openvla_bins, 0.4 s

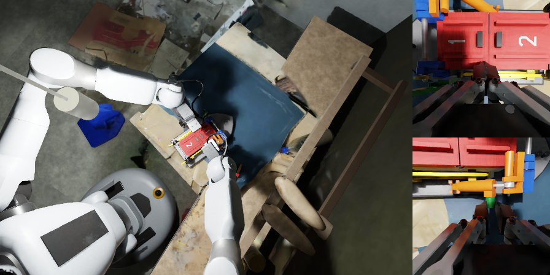R 58 56 1015, 3 -19 98, 80 -58 -13, 14. L -49 -35 1024, 26 44 86, -81 59 -6, 0. Camera 1087, 0 -13 -99

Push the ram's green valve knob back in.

126 127 128 128 128 128 66 128 128 128 128 128 128 0
